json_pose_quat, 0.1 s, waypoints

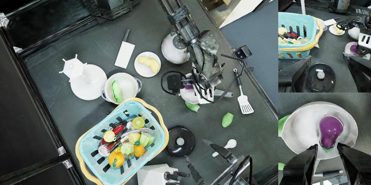R -109 18 33, -16 2 -99, -41 -91 5, 35. L 54 175 173, 16 -93 -34, -97 -21 12, 59. Camera 162 39 759, -9 -15 -99, -86 50 0
{"right": {"position": [-0.109, 0.018, 0.033], "rotation": [0.007, 0.974, -0.212, -0.081], "gripper": 0.035}, "left": {"position": [0.054, 0.175, 0.173], "rotation": [0.398, 0.659, -0.487, 0.413], "gripper": 0.059}}

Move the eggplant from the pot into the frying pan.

{"right": {"rotation": [0.009, 0.974, -0.211, -0.080], "gripper": 0.034}, "left": {"rotation": [0.398, 0.658, -0.488, 0.414]}}
